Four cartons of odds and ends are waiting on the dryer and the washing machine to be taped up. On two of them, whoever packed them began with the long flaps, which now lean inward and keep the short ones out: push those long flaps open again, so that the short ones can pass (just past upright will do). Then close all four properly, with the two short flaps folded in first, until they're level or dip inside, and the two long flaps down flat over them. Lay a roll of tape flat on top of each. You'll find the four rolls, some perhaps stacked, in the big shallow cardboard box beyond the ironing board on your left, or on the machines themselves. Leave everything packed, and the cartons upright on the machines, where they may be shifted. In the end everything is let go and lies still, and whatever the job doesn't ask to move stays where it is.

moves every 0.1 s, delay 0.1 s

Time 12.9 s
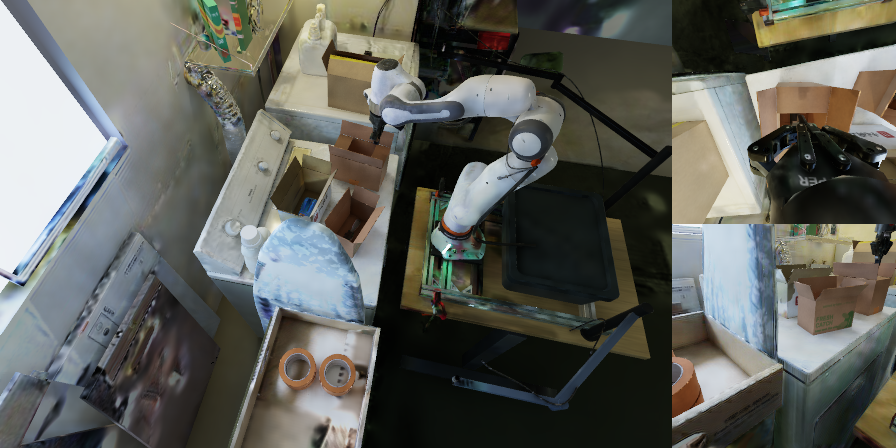C559 R540764501499600501462501407000e639677434

R504499494499497500500
R503498496
R503498498
R502500499
hold
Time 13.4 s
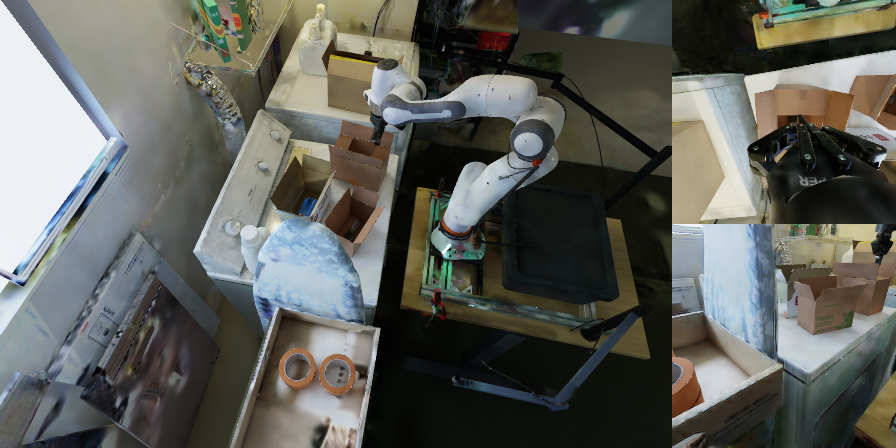C559 R541763500500600500465500406000e640677434

R501502499
R501503499
R500502499
hold
hold
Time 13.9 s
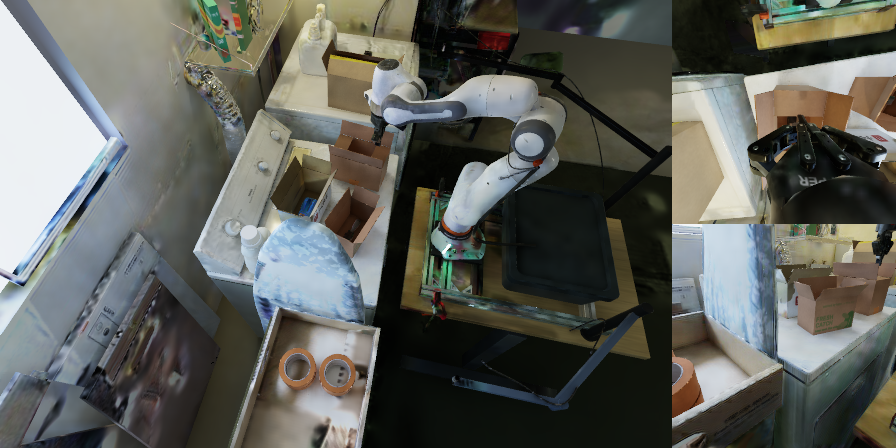C559 R541763499500600499465500406000e640677434

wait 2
R497493516
R494487530
R491479548
R488474562
R486481570
R485490572499501496500
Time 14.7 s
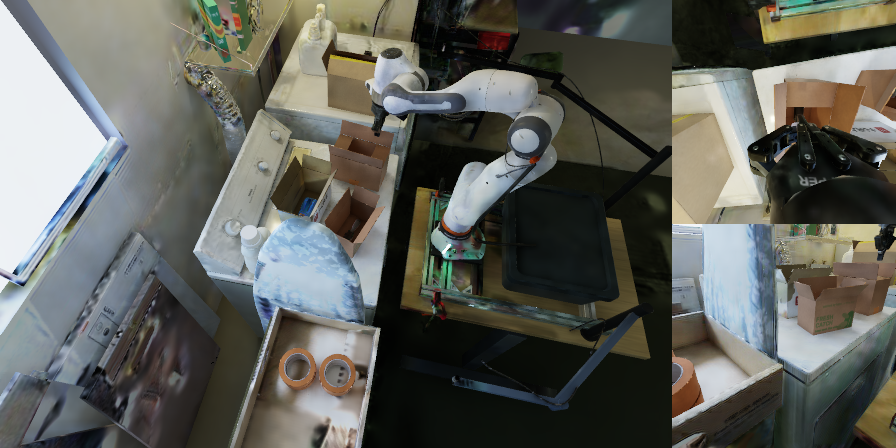C559 R540757510496600501465499406000e637676436

R485505563499501495500
R486516554498500495500
R488531540499500495500
R489540531499500497500
R484531506
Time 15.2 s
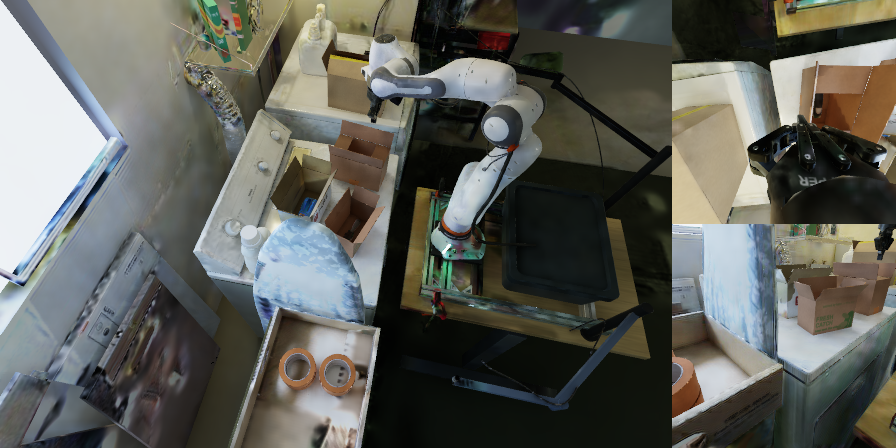C559 R537762528499600499464499407000e624675443

R480518483
R476510464
R473508452
R476517452
R481527456
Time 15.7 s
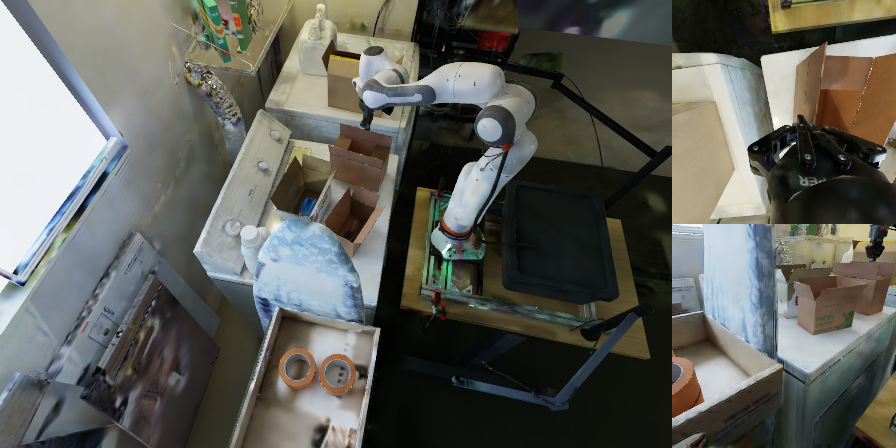C559 R530767517501600498467499406000e620675444

R489530469502503501500
R494528480502503501500
R495504485502503501500
R494480487502503501500
R489460477502502501500
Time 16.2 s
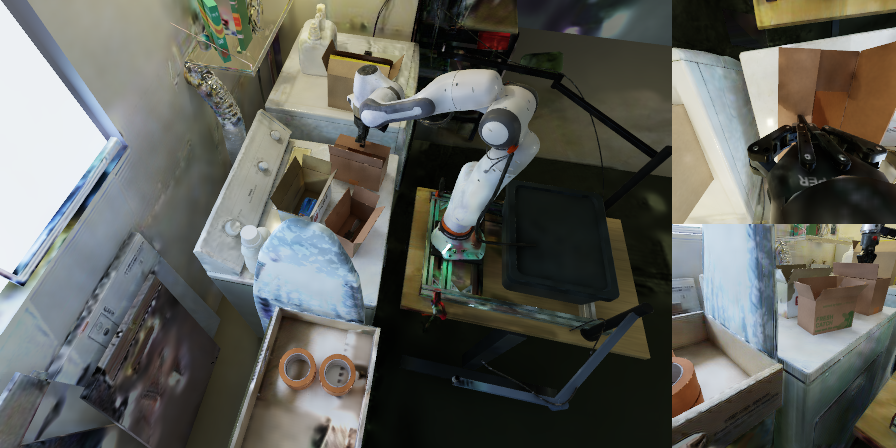C559 R526774507500600499466499406000e622674442

R486449466
R485446458
R484448456501503499500
R483464453500503498500
R481479451500503498500
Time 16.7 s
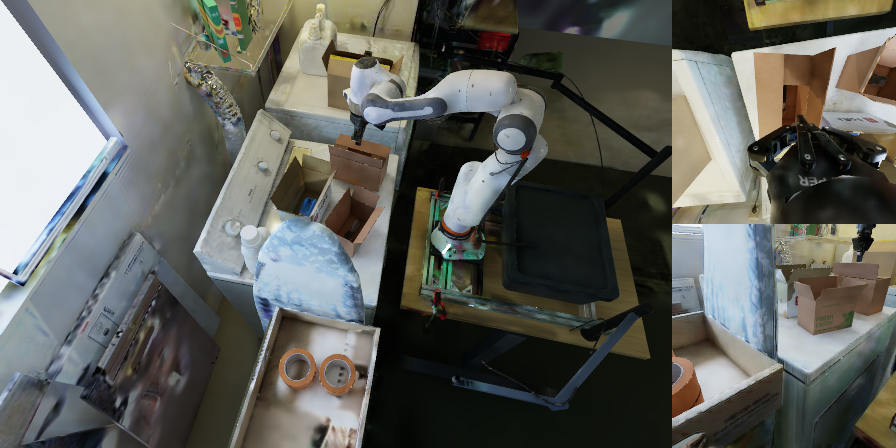C559 R521758495498600500467499406000e628675439

R483500456500503498500
R485514463500503497500
R490531475499503497500
R493544484499503498500
R499537508499504499500
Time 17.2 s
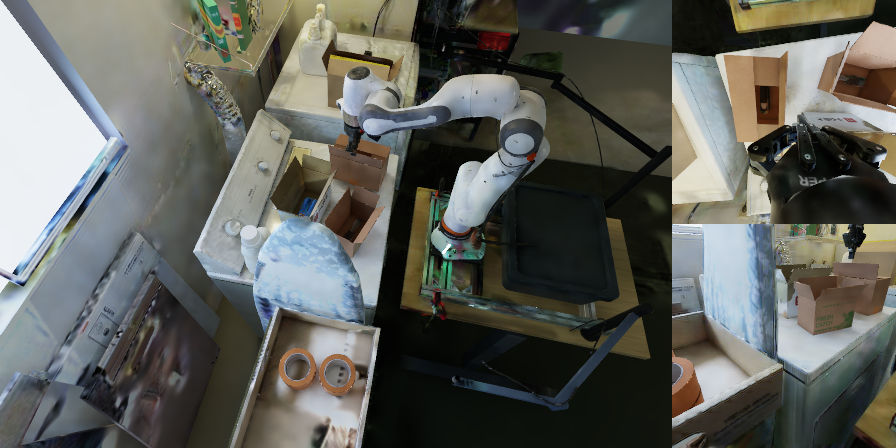C559 R517758480500600500467500405000e629675437

R505526527500504500500
R509518542500503500500
R512516551
R512523549
R510531544
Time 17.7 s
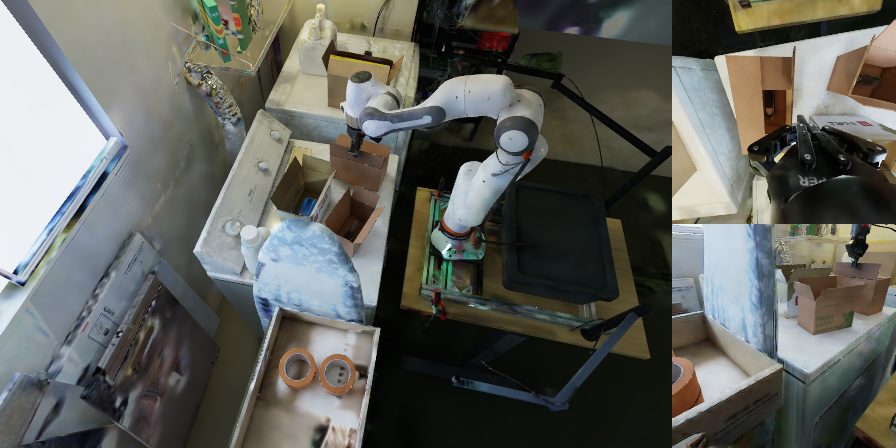C559 R521767489499600498464498407000e627675439

R506533533
R503531525
R501509520503499499500
R500488518503499499500
R499470518503500500500
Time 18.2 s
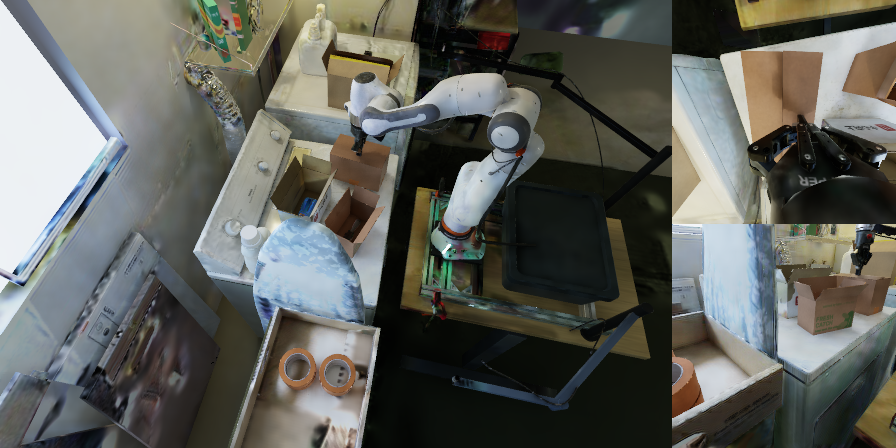C559 R523773496499600497464497407000e625674440

R500458518
R503466515
R505478512502499497500
R505491509502499497500
R505498508501499496500
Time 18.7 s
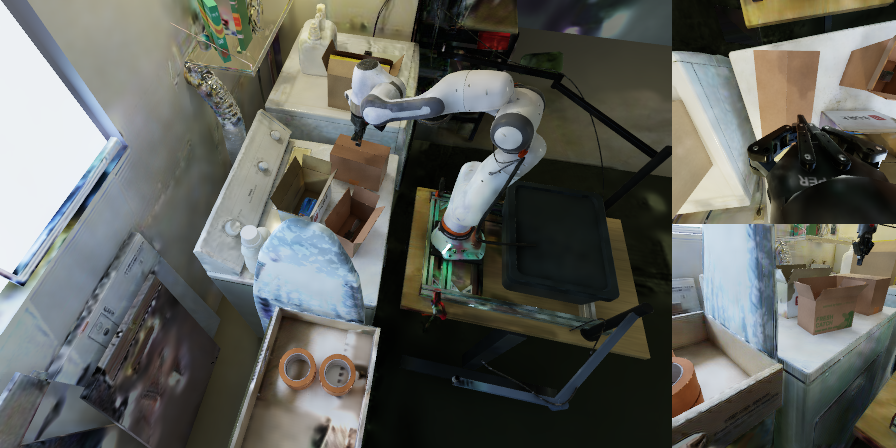C559 R522763499497600499464498407000e626675440

R504500508501499496500
R504500508501499496500
R502499508501500497500
R500500507
R498501504
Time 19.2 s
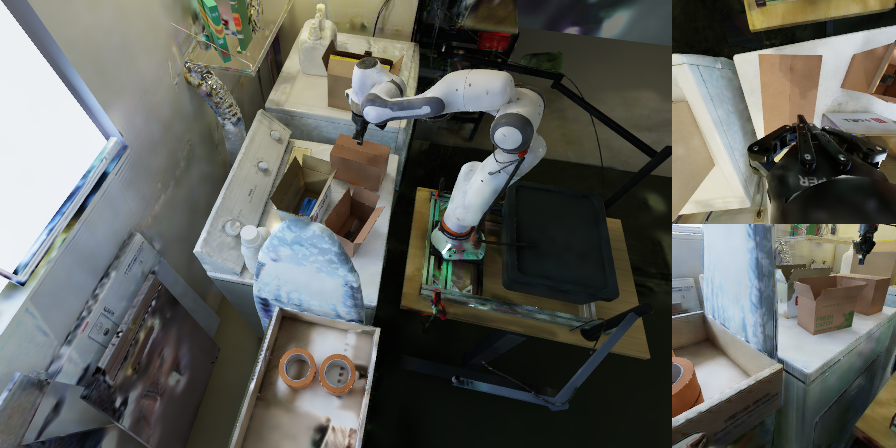C559 R524763500499600499464499407000e626674440

R498501502
R498501500
hold
hold
hold
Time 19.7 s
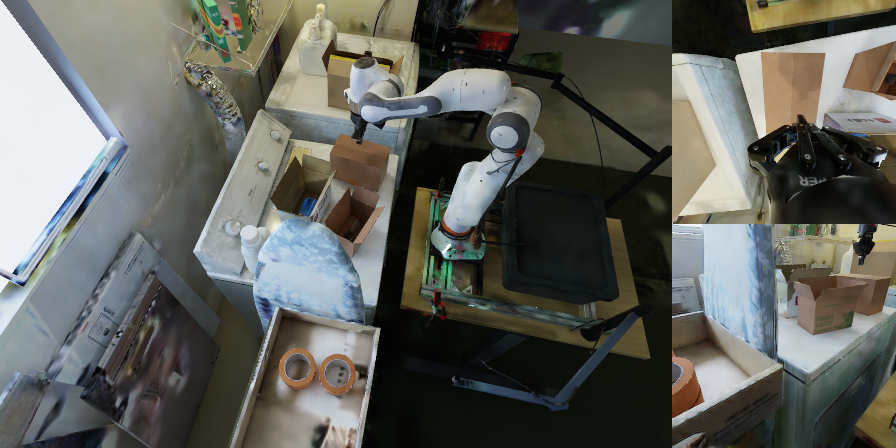C559 R523763501500600499464500407000e624674440

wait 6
R505491516501500501500
R509483533
R514471557502498501500
R517463575
R517460586502497500500
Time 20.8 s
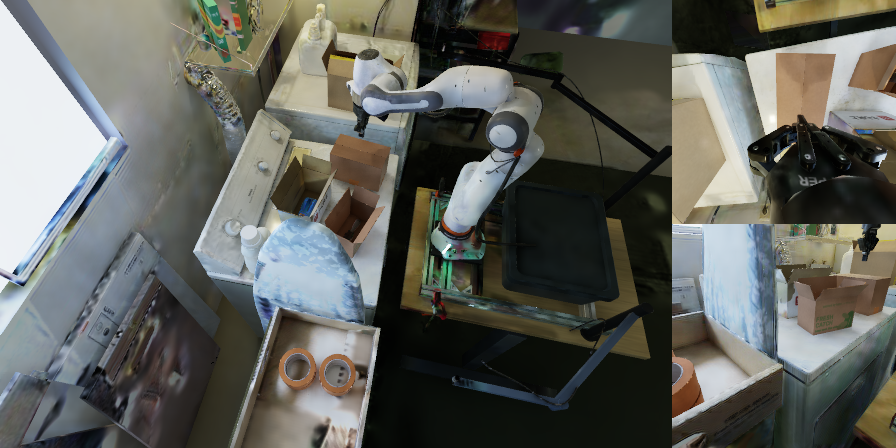C559 R526758510499600501465501406000e624674441

R515460590502497500500
R512462591502497499500
R509463591501497499500
R506463591
R504463592500497499500
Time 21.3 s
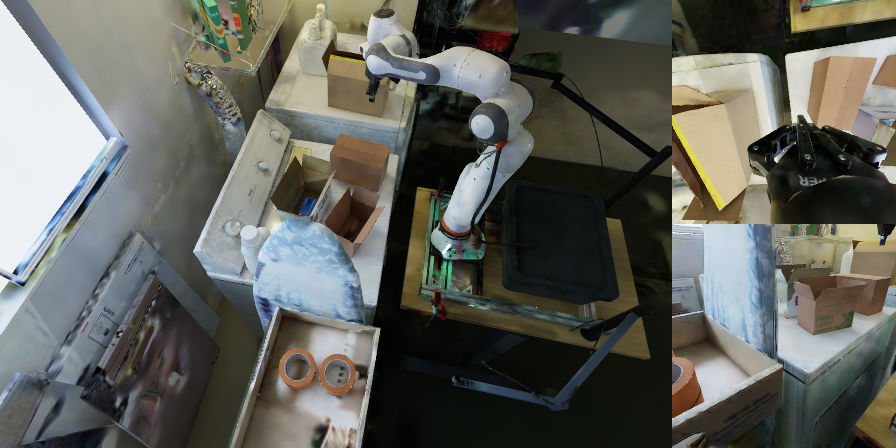C559 R536741541497600504467503406000e616675447

R504465592501497499500
R503467593502497499500
R502475591502497499500
R502481589502497499500
R500493580502497499500
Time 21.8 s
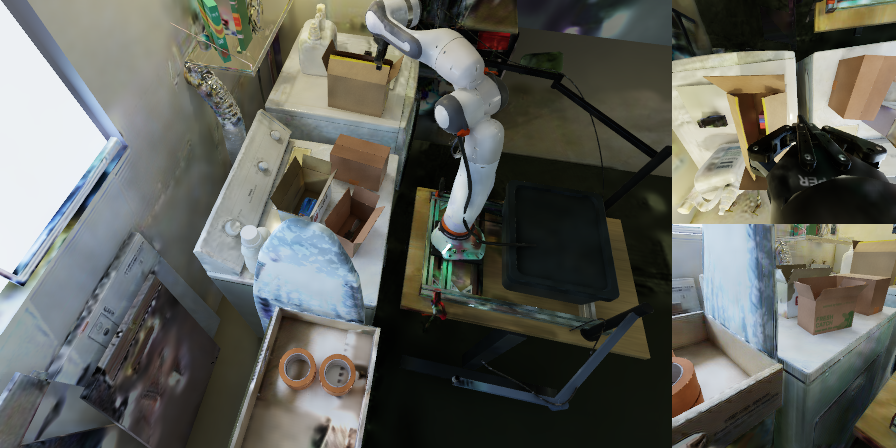C559 R544727574496600505468504405000e598683464

R498501572502497499500
R493505551502497498500
R490505532502497498500
R487502517502497499500
R486499508
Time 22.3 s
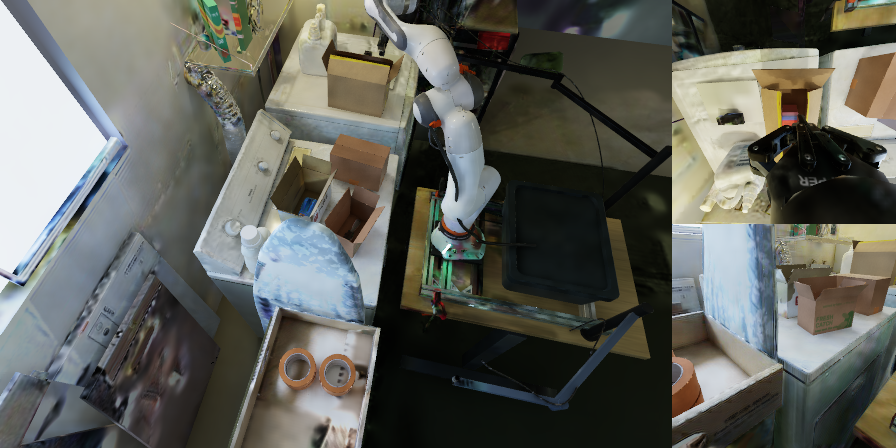C559 R546728591498600506470505405000e589695481

R489497505
R491498504
R494500504
R497503504
R499503503
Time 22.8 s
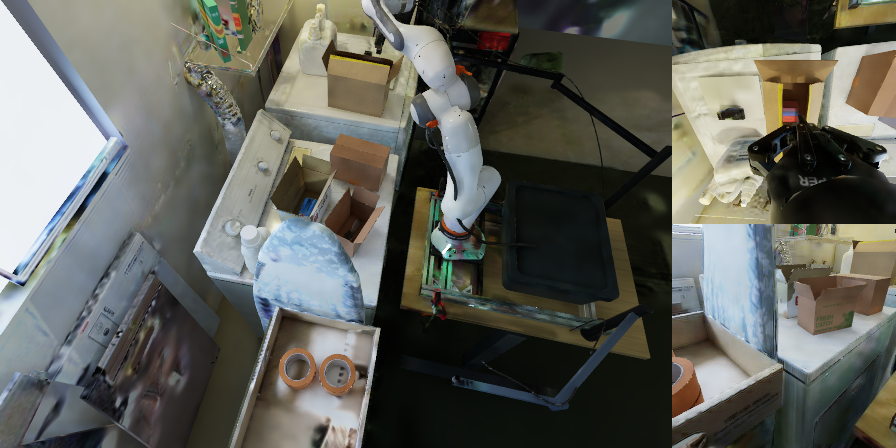C559 R543726592496600507471506404000e588697483

R500502501
hold
hold
hold
hold
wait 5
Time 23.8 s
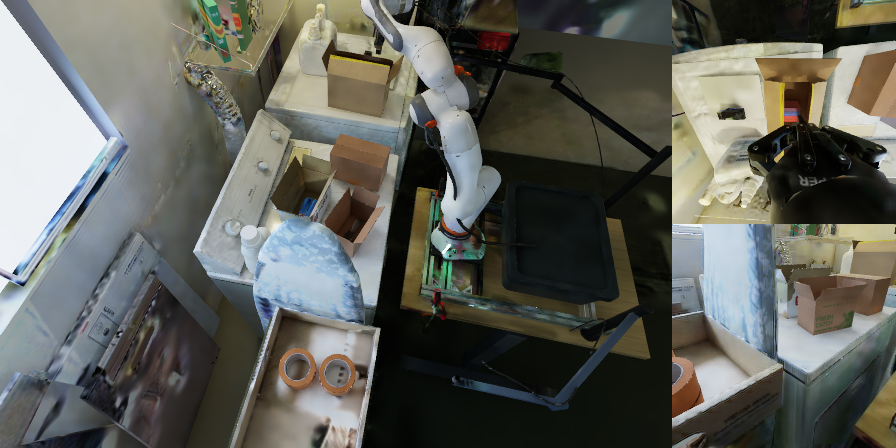C559 R543727593497600507471506404000e588697483

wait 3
R497510501501500504500
R494520503502500507500
R490529505503500510500
R488535503503499513500
R488536501503499513500
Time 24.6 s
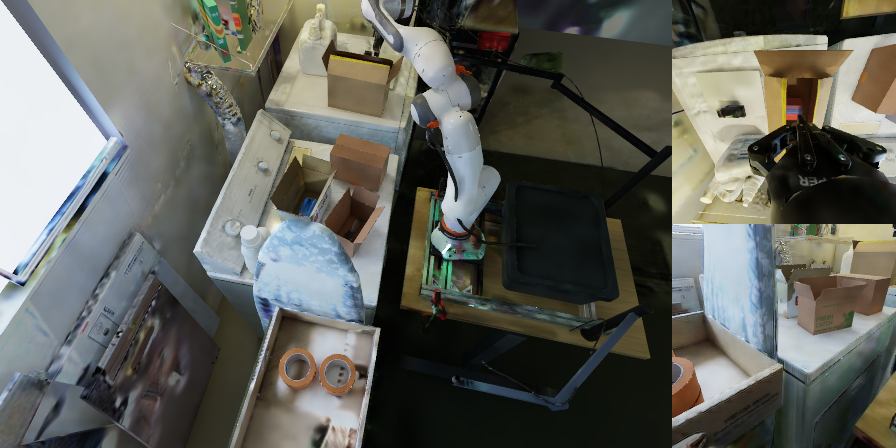C559 R541732595492599509471507405000e588695480

R489534499503499513500
R491523495502499510517
R493512493501499507517
R493501490501499505533
R493495490502499504524
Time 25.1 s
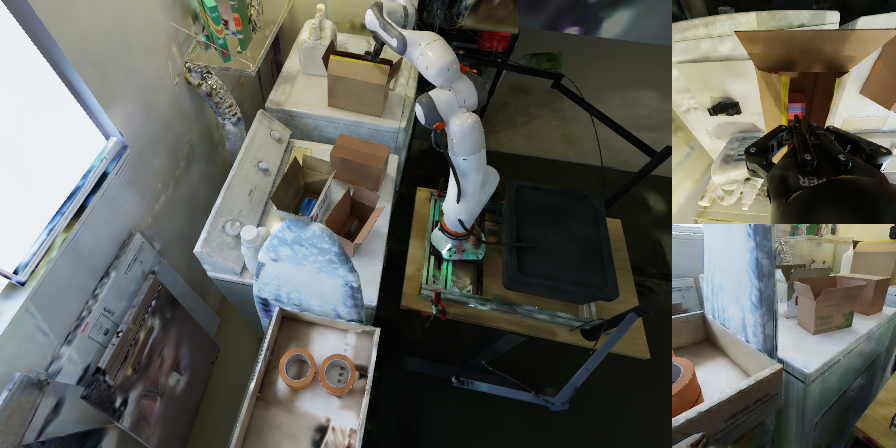C559 R539742596482598511470505405015e590691475

R492494489502499503536
R492495487502499502527
R492497485502499501538
R492500483501499500530
R493502483501500500534
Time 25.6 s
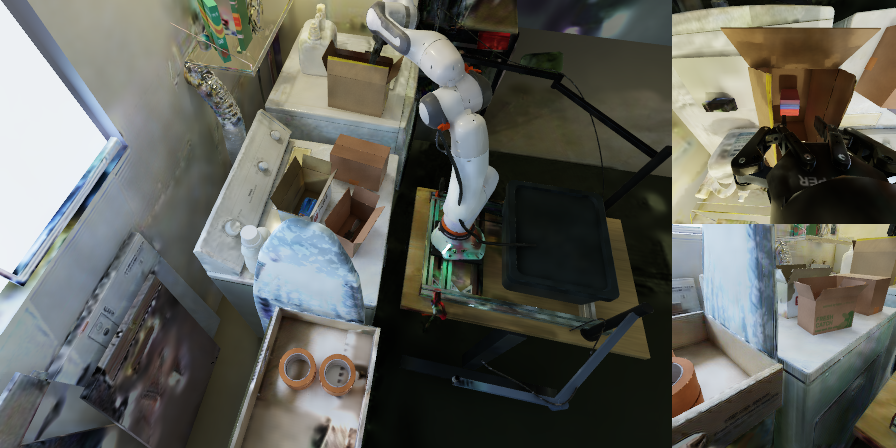C559 R537740592478597511471504404058e592688472

R495503485502501499525
R497502491502501499517
R499500494502502499508
R503499510502502499500
R507499524503502499500
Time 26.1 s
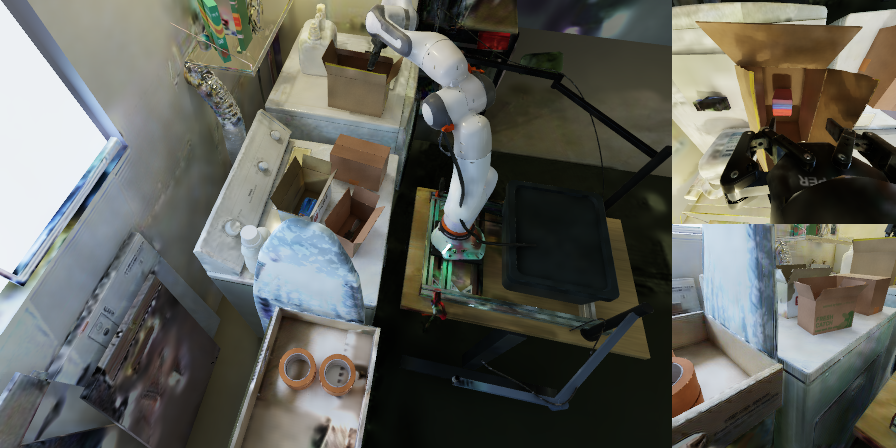C559 R536741587478597509473503404088e593686470

R510499536503502499500
R510499546503502499500
R508501551
R508504553
R503499544502499500500
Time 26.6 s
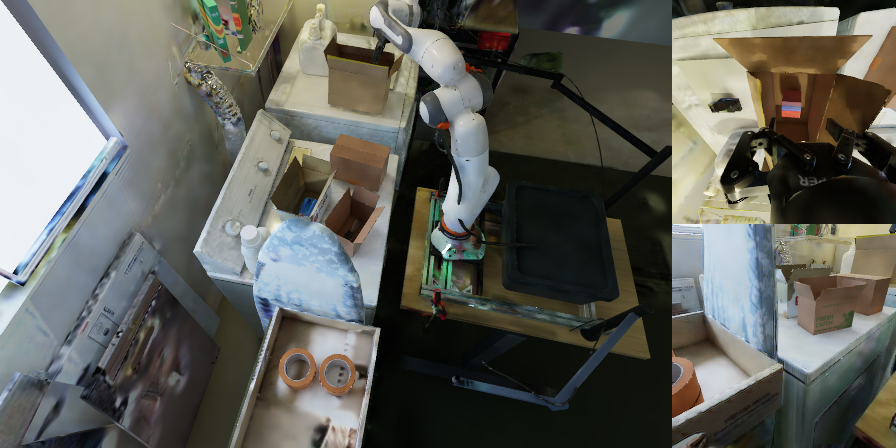C559 R541739598477597512470505405088e592690475

R499495535503499501500
R494486528506499504500
R491476523507499506500
R474476518509499507500
R459480515511499507500
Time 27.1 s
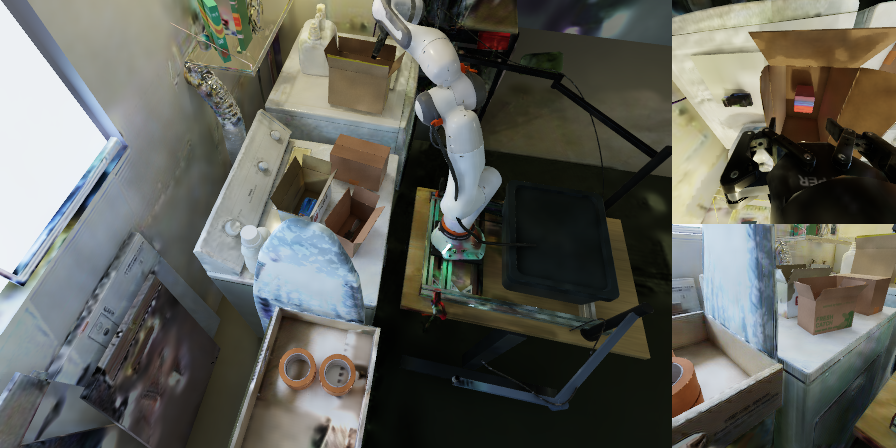C559 R541734606474595517469508405088e591694481

R441487510513500506460
R429491506514501507460
R423493503514502507460
R424494501514503507460
R427494502514504506460
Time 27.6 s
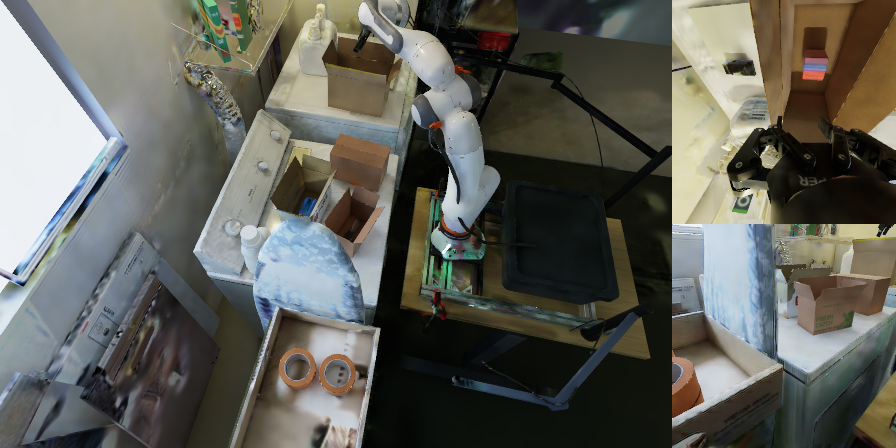C559 R518728608464588530470520407062e587694478

R430494504514504505460
R430495505514504505460
R430495507515504505460
R438496508513504505469
R445495509512504504479
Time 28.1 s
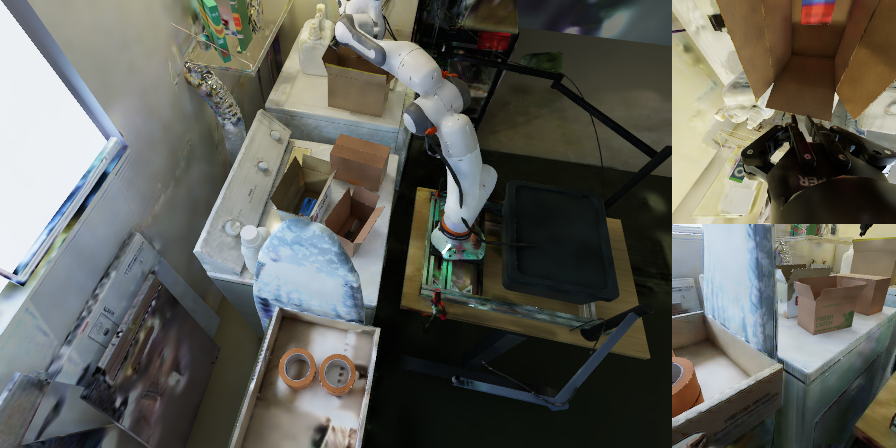C559 R490725605457578545466533412012e579697475

R464496511509504503488
R480497512506503501500
R491498512504503500500
R496498512503503500500
R497498511503503500500
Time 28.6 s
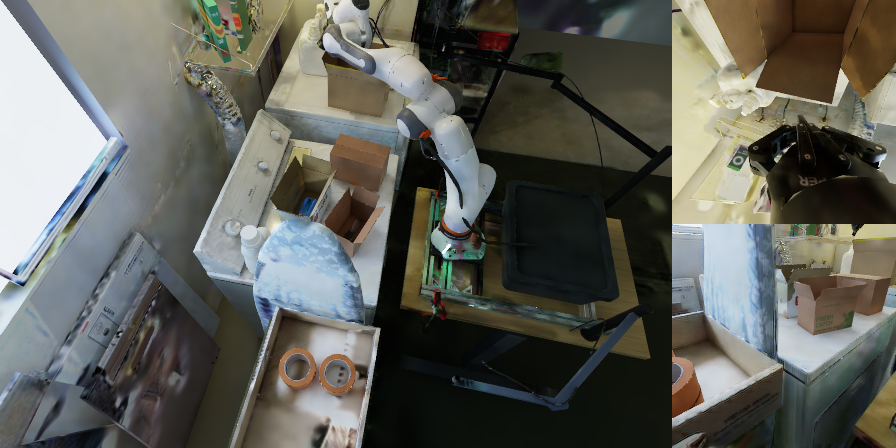C559 R481724605456575550464536414000e575700476

R497499511503503500500
R496500509502502500500
R496501506
R497501504
R498500501
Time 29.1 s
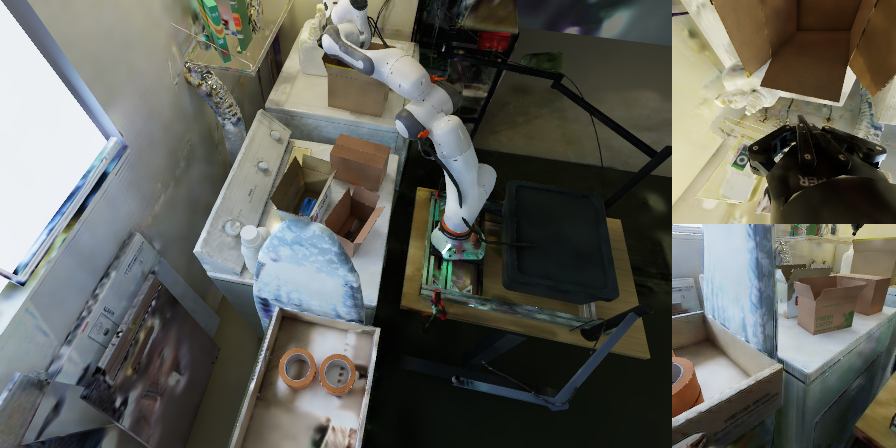C559 R481724608458574552462538416000e574702477

hold
R500499498
R501499498
R501500498
R501500498
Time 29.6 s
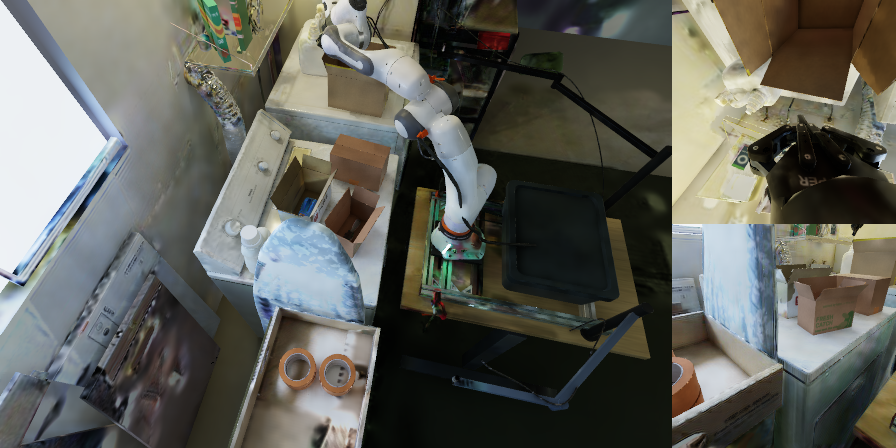C559 R480724608457574553462538416000e573703478

R501500498
R501500498
R501500498
R501500498
R497510501500501498500
R492521504501501496500
R488531507502502494500
R484537510502503493500
R502527505502502495500
R521515499501502496500
R540504492495501496500
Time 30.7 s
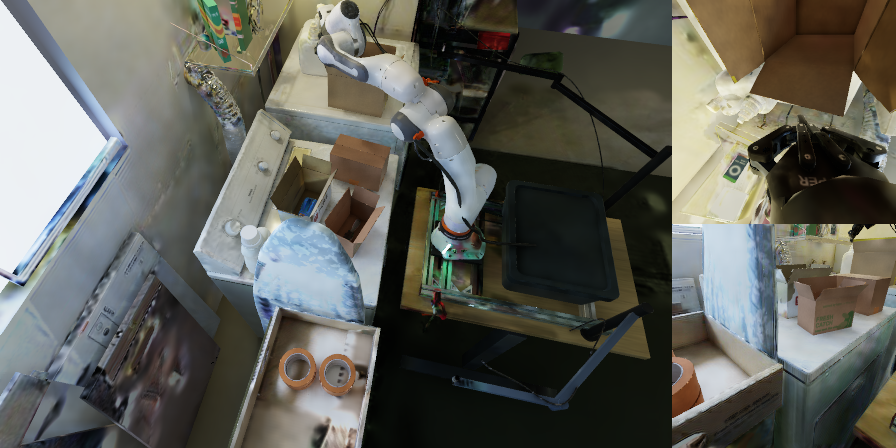C559 R479735610463576554463541417000e572705479

R555499483488499495500
R559504476482498493500
R558511473478496492500
R548522474476495493500
R536529476476494494500
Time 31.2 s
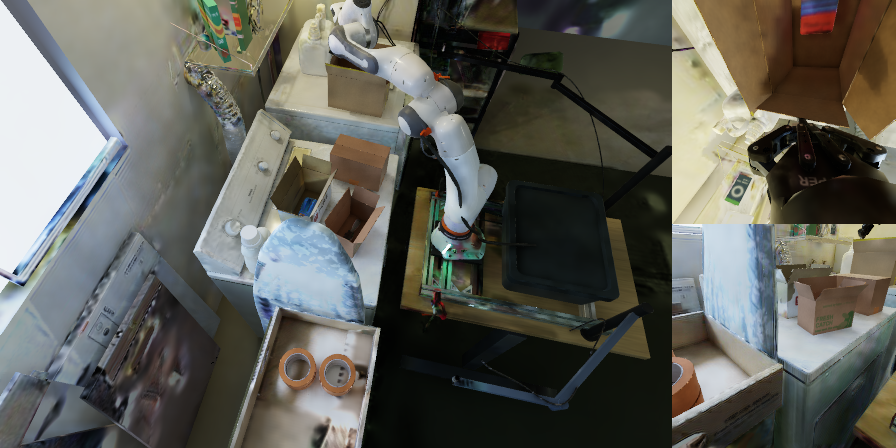C559 R498736606471587540464529411000e577701479

R524534481478494495500
R515535486479494496500
R506531493484495497500
R500527498489495498500
R504508499493496498500
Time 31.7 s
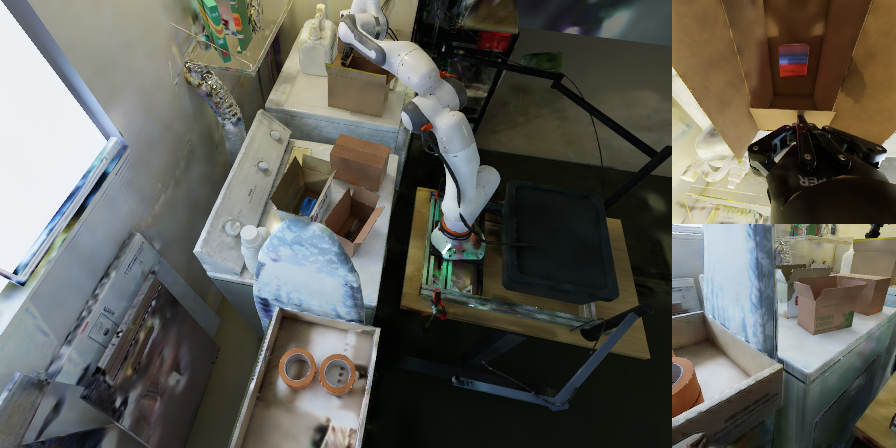C559 R508748601476595518468509406000e581702484

R509490496496496497500
R530478490496497495500
R550475485496497492500
R568475481495497489500
R578475475494497487500
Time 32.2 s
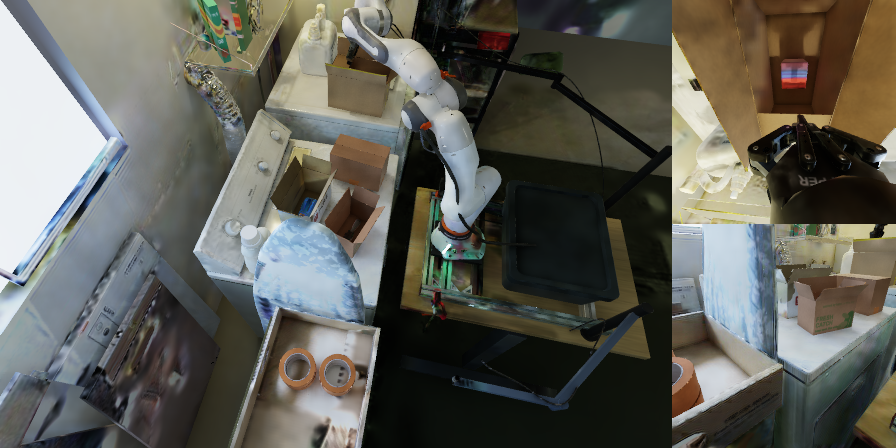C559 R518743601483597514468508405000e583703485

R581477471493497487500
R582478468493497487500
R581480467493498488500
R581481467492498488500
R580483467492498488500
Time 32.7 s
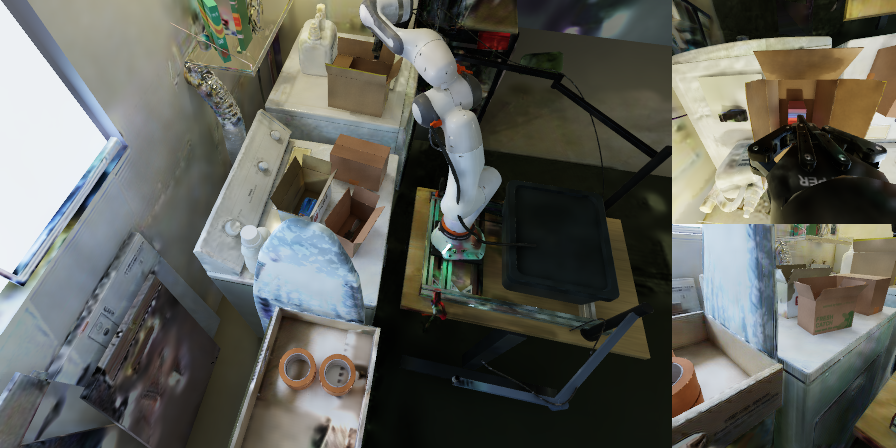C559 R548733594500600509469509405000e590694480

R580484467492497488500
R570496471493497490500
R561507473493497491500
R542528477494497494500
R528545480495497497500
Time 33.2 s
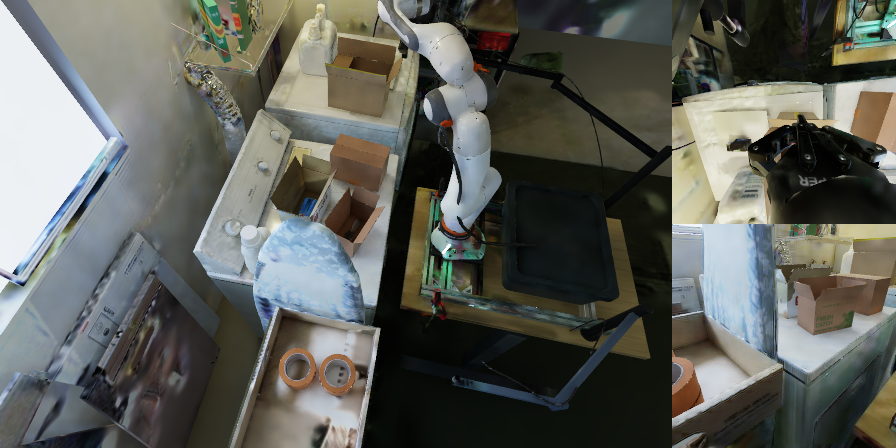C559 R574731588515599503470508405000e596688474

R500537490497497499500
R479523497498497500500
R462503503
R452491510
R448492515
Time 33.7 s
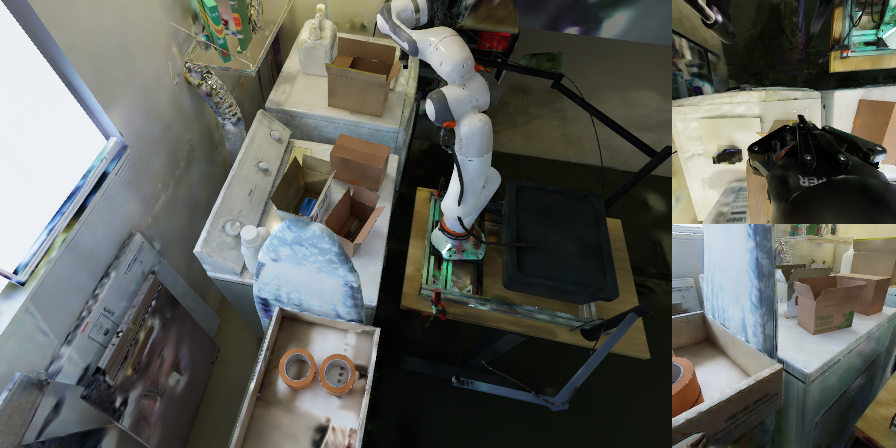C559 R571739586517599501472506404000e596687473

R445497517
R447511518
R449522519
R458532517
R465537514
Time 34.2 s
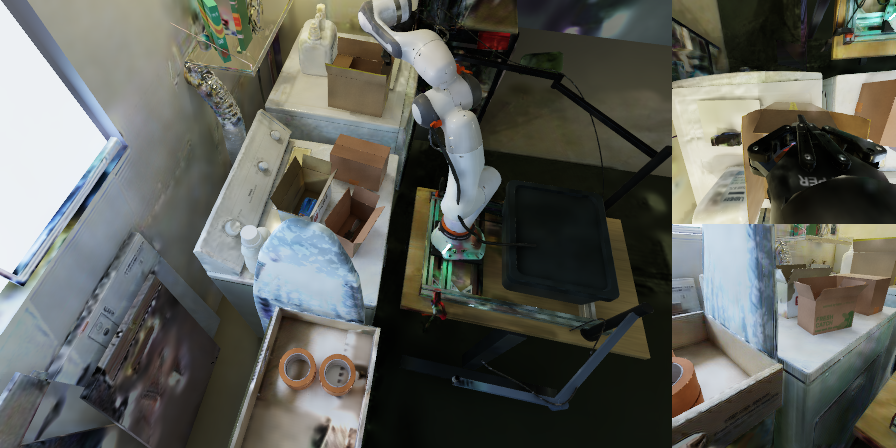C559 R552741591517599502473507404000e587696481

R475533510
R481527507
R485503504502501504500
R487482501503501505500
R487465497505500506500
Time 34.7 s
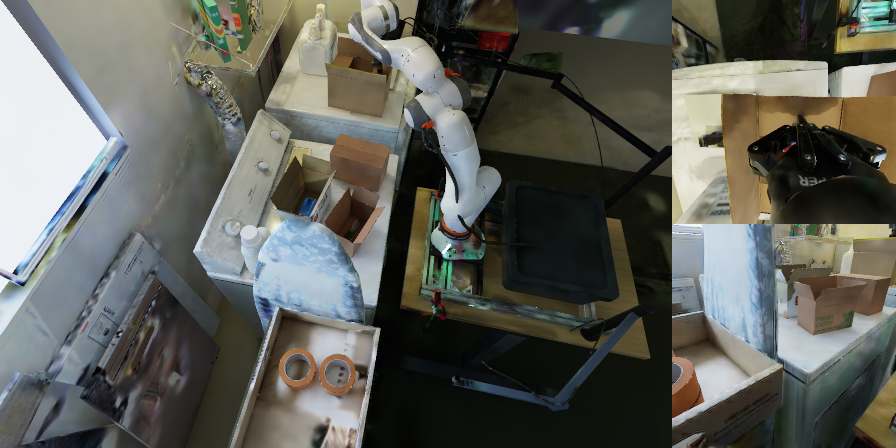C559 R547749593519598501473507404000e584702485

R488456493505500506500
R490465492503500505500
R492478491501500504500
R494492491
R495500492
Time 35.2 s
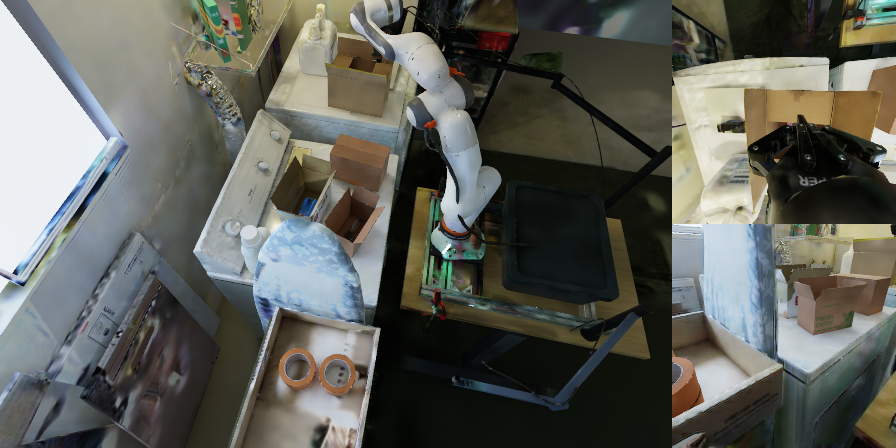C559 R545737594514599509473512404000e585700484

R495502492
R495502492
R496502493
R497502495
R499501497
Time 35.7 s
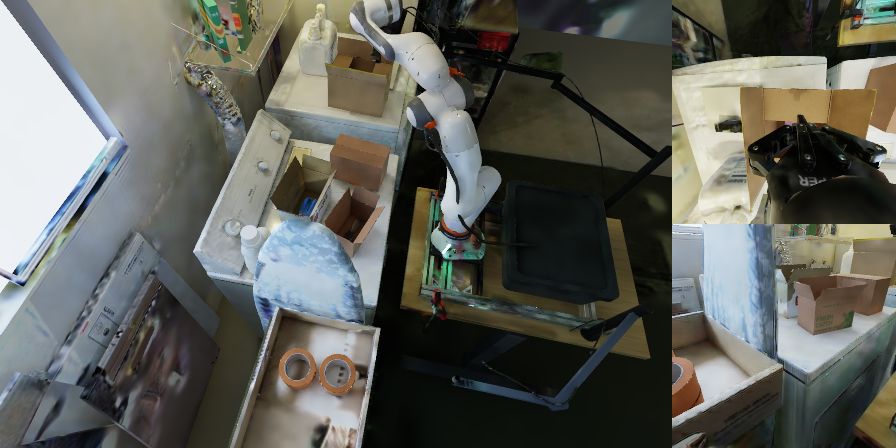C559 R544737592513599507473510404000e585699483

hold
hold
hold
hold
hold
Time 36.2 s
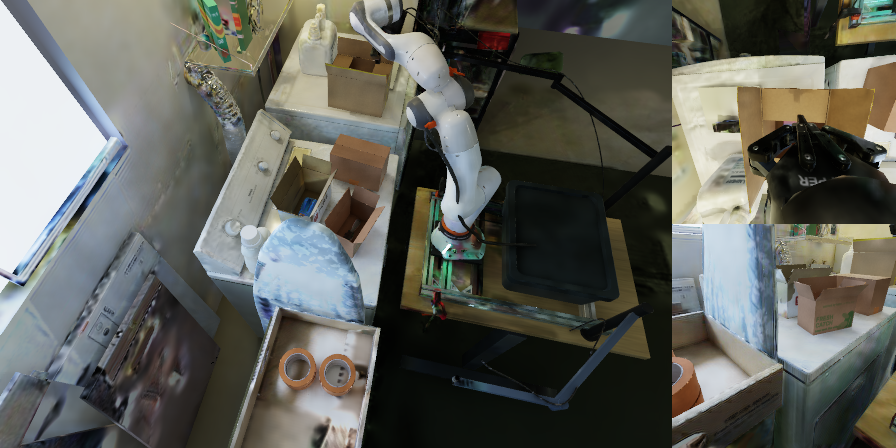C559 R544738592513599506472510404000e585699483

hold
hold
R492490486499500502500
R484482473498500504500
R474471456497500505500
R469463445497500507500
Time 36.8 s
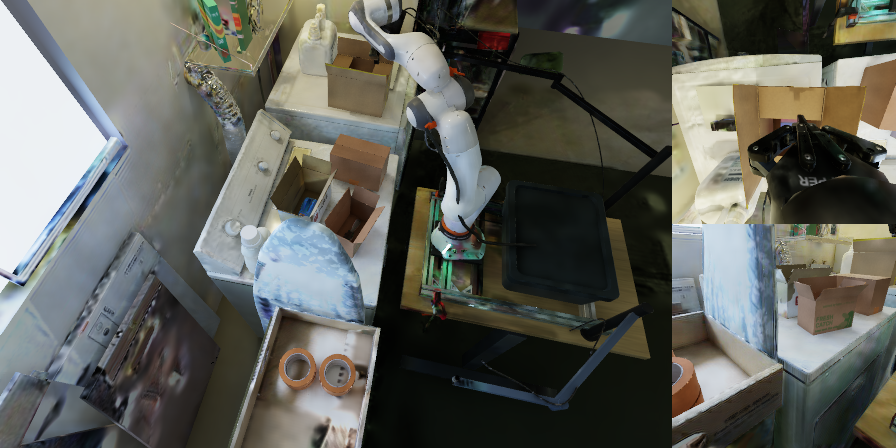C559 R540735587511599505472508404000e585697480

R467469440496500508500
R467478439496500508500
R473497446496500507500
R478513454496500506500
R485532468498500505500
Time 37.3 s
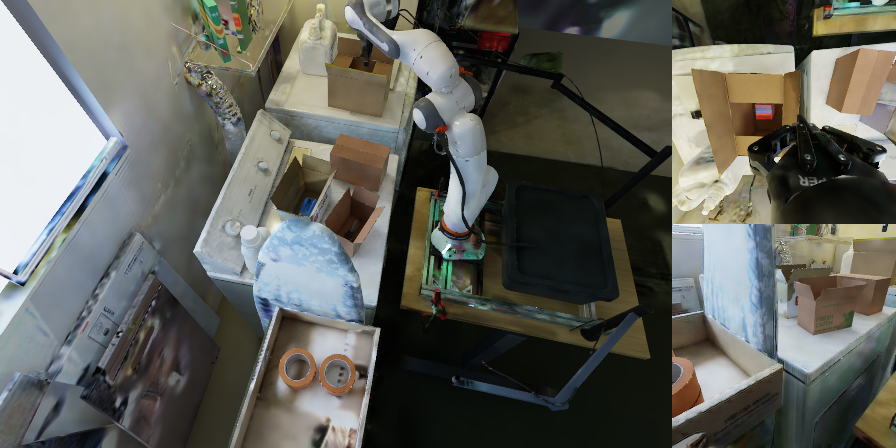C559 R528726567503600500472501404000e587689471

R490546480499500504500
R500536505
R508520526
R513505545
R513497558503499502500
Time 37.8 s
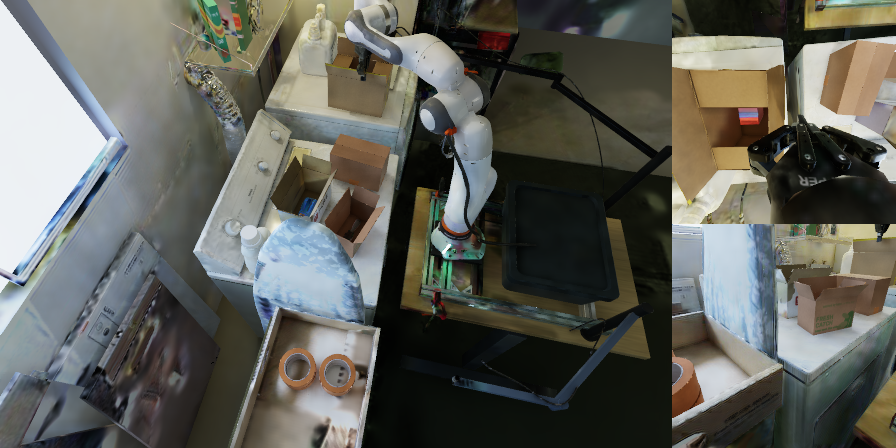C559 R528738565501600497471497404000e590686467

R512505565503498501500
R510516565503498500500
R507529558502497498500
R505536551501497498500
R501532541502496498500
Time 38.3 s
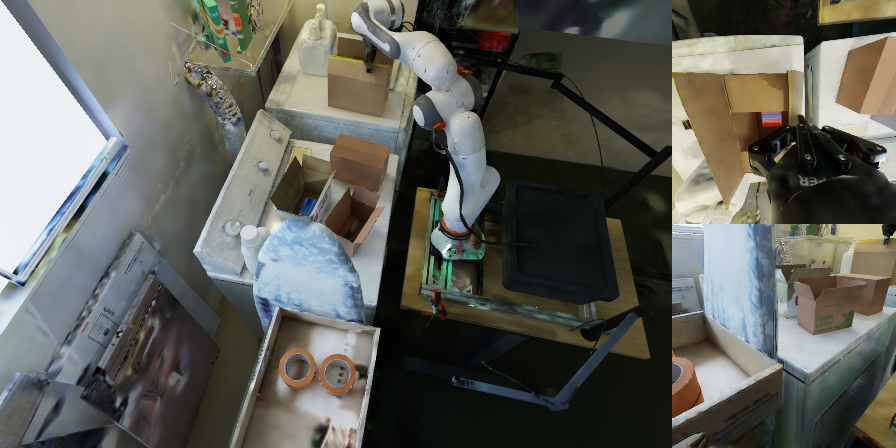C559 R535743583499600498469498405000e587694477

R499526533502496499500
R497498535506496502500
R497473539509497505500
R498459550514497509500
R499453557518497511500
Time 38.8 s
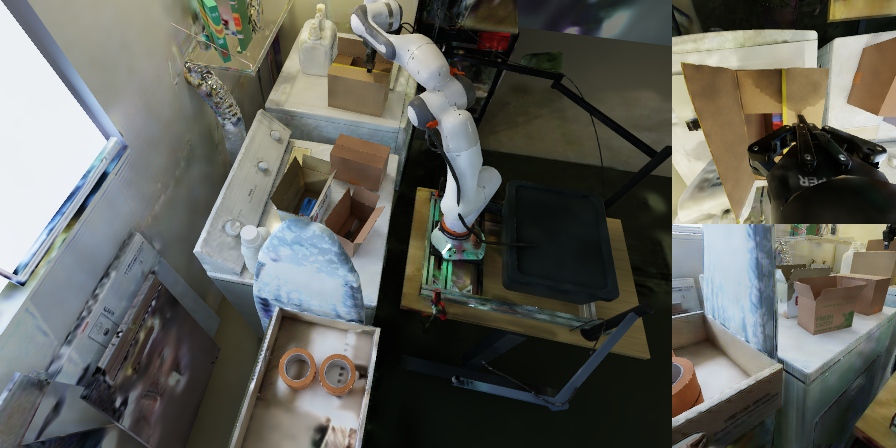C559 R535743592497600502469501405000e586699484

R500454560520497512500
R499456561521497513500
R498462564522497513500
R499466567523497514500
R499484571522497514500
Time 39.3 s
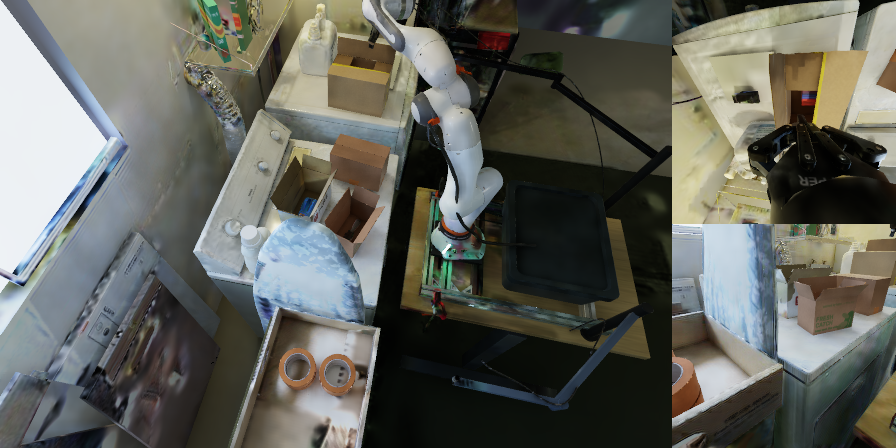C559 R536726611481595526467519408000e590700487

R500501573520496513500
R501524567516496511500
R501541562514497509500
R495534527510497506500
R488521494507497503500
